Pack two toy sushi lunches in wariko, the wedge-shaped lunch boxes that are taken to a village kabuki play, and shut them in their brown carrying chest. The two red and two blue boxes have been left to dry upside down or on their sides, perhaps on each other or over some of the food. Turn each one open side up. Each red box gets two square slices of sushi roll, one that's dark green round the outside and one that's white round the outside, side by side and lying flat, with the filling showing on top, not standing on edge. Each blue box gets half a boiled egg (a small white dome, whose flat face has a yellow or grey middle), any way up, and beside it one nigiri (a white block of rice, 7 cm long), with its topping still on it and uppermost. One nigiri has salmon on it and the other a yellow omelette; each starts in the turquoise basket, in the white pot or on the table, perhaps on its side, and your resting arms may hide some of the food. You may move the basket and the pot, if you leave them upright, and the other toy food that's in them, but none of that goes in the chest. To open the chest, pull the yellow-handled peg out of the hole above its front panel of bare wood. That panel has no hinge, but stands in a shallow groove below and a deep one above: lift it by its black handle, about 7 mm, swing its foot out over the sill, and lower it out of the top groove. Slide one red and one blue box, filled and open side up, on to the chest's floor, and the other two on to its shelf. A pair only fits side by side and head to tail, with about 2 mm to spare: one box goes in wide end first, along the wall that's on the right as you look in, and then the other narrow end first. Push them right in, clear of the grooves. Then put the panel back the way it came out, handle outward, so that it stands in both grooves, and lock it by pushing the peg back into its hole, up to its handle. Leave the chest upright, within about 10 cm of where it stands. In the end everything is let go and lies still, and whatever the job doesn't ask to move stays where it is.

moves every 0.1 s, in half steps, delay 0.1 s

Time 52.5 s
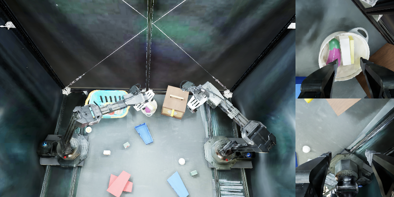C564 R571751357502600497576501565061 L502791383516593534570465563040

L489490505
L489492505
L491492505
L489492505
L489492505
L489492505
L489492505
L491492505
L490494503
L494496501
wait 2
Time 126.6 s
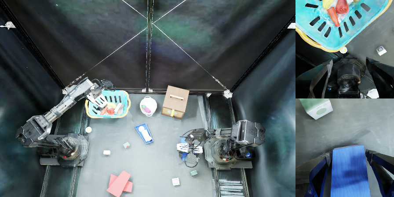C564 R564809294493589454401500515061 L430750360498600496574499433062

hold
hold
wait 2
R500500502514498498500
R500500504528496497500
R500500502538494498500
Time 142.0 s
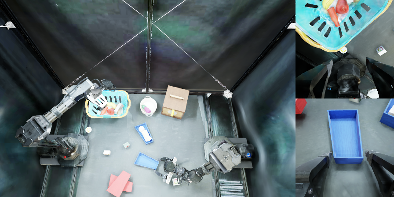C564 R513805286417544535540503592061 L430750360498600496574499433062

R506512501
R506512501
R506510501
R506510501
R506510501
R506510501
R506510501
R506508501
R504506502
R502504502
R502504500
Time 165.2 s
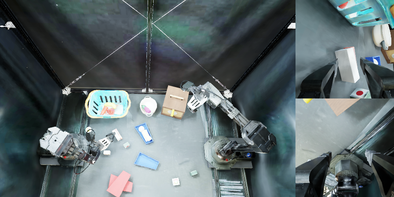C564 R571751357502600497577501564061 L446801334539547579559421517040

L483488478
L483486476
L483486476
L485488476
L490492485
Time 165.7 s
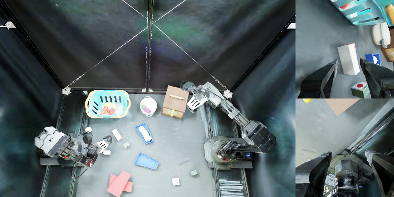C564 R571751357502600497577501564061 L443799329539547579560422517040

L493496495
L503480492498504498500
L510460485493506495500
L542466465476516483500
L573484451458522471500
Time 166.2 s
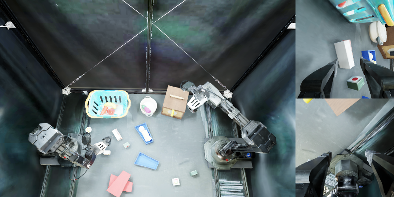C564 R571751357502600497577501564061 L444794326543549576558421519040

L592488439448530466505
L593484433446532466505
L586470426446538468506
L579462420446542470500
L561450417447546476516
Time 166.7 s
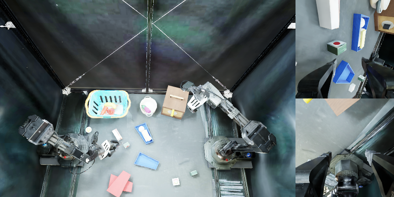C564 R571751357502600497577501564061 L462790311570558541543419541046

L545444414450550482515
L513444422457552493509
L491450435466552502500
L457470463478542519500
L444488482489536525500
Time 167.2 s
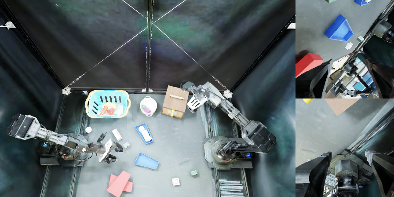C564 R571751357502600497577501564061 L467778295581558492553433552062

L452504501503522526500
L452524518511516541500
L447540530514514555500
L457554545520506568500
L469560548521502574500
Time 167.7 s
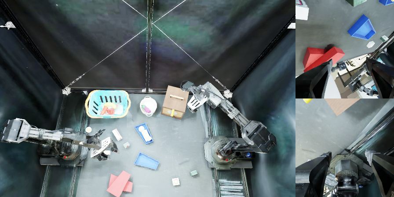C564 R571751357502600497577501564061 L455781296560578481576452544062

L480562557527498573500
L488556570530492571500
L493548583538486566500
L494542591542482564500
L498530587540484552500
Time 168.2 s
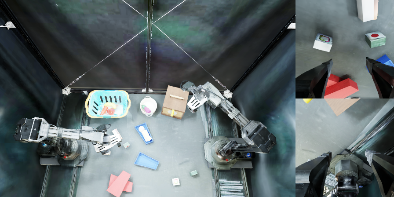C564 R571751357502600497577501564061 L451792309512599502590488543062

L499520579537486544500
L500510550525490525500
L501504526512494513500
L501500510505498506500
L499500506
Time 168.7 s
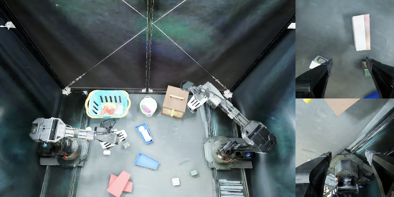C564 R571751357502600497577501564061 L451795320489597520588500548062

L499500506
L498500504
L500500504
L500500504
L500500504
L498500504
L498500504
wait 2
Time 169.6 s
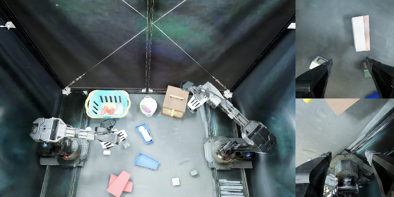C564 R571751357502600497577501564061 L451795320488597521588500548062

hold
hold
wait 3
L510496513509494505493
L521492526517488510493
L526494533523486511495
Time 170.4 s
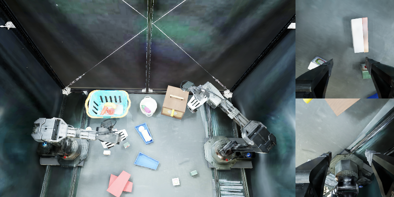C564 R571751357502600497577501564061 L452795322485596524586501551057

L522500534524488513500
L511514525515494508500
L502526518506498503500
L495534513
L490538515
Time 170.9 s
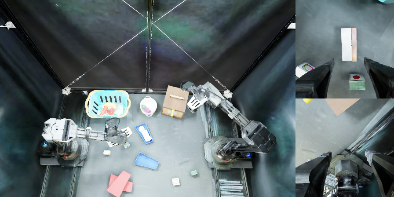C564 R571751357502600497577501564061 L456797328478592533582499557055

L484540516
L483540514
L485528510
L489514505
L490506501
